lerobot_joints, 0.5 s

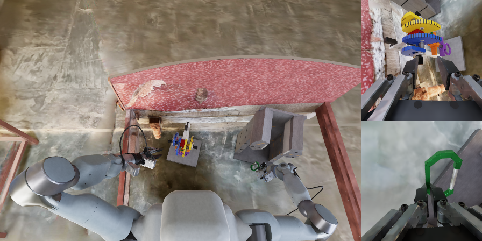R joints -61 22 -10 71 -38 24 -25, 339 -515 62, 27 15 -95, 84 44 31, 7. L joints 87 59 -13 -134 -28 -24 -22, 351 127 465, 38 -66 -65, -72 24 -66, 30. Camera 53 30 1549, 40 -1 -91, -1 -100 0
{"right_j1.pos": -61.1, "right_j2.pos": 22.5, "right_j3.pos": -9.7, "right_j4.pos": 71.2, "right_j5.pos": -37.5, "right_j6.pos": 24.1, "right_j7.pos": -24.6, "right_grip.pos": 6, "left_j1.pos": 87.0, "left_j2.pos": 58.9, "left_j3.pos": -12.6, "left_j4.pos": -134.4, "left_j5.pos": -28.1, "left_j6.pos": -24.1, "left_j7.pos": -21.8, "left_grip.pos": 30}

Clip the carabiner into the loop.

{"right_j1.pos": -60.5, "right_j2.pos": 25.6, "right_j3.pos": -8.5, "right_j4.pos": 74.3, "right_j5.pos": -29.9, "right_j6.pos": 22.6, "right_j7.pos": -28.5, "right_grip.pos": 0, "left_j1.pos": 87.0, "left_j2.pos": 58.9, "left_j3.pos": -12.6, "left_j4.pos": -134.4, "left_j5.pos": -28.1, "left_j6.pos": -24.1, "left_j7.pos": -21.8, "left_grip.pos": 30}
